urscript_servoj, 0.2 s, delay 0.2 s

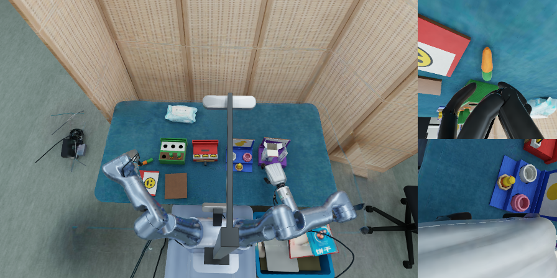R joints 17 -72 -6 -114 -86 84 -35, 303 -246 171, 24 44 -87, 89 27 38, 43, tips -10 93 120, -25 127 143, -25 80 84, -39 82 69, -57 80 62. L joints -56 -72 25 -92 9 63 0, 399 441 62, 29 -51 -81, 87 49 0, 32, tips 27 93 116, 56 118 140, 46 80 85, 53 84 62, 67 80 48. Camera -134 30 1366, 47 1 -88, 3 -100 0
servoj([0.2881, -1.2576, -0.0977, -1.9835, -1.5023, 1.4630, -0.6055]) # right
rq_move(151) # right
set_thumb([-0.010, 0.093, 0.120]) # right
set_index([-0.025, 0.127, 0.143]) # right
set_middle([-0.025, 0.080, 0.084]) # right
set_ring([-0.039, 0.082, 0.069]) # right
set_little([-0.057, 0.080, 0.062]) # right
servoj([-0.9790, -1.2639, 0.4366, -1.6116, 0.1569, 1.0989, 0.0014]) # left
rq_move(176) # left
set_thumb([0.027, 0.093, 0.116]) # left
set_index([0.056, 0.118, 0.140]) # left
set_middle([0.046, 0.080, 0.085]) # left
set_ring([0.053, 0.084, 0.062]) # left
set_little([0.067, 0.080, 0.048]) # left

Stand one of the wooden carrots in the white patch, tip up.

rq_move(157) # right
servoj([-0.7442, -1.2713, 0.4066, -1.4391, 0.5168, 1.0718, -0.3098]) # left
rq_move(177) # left
set_thumb([0.027, 0.093, 0.115]) # left
set_index([0.056, 0.117, 0.140]) # left
